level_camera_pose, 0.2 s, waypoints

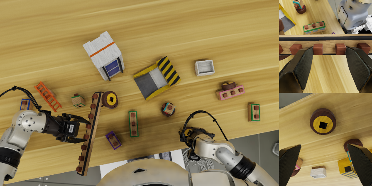R 183 820 27, 3 96 27, -99 -1 14, 71. L -165 720 25, 69 71 -13, -18 -1 -98, 45. Camera 894, 0 98 20, 100 0 0
R546705257503596527401499514071 L459680256569571487482499402045

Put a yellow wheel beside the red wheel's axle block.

R546706256503597526401499514072 L459680256569571487482499402000
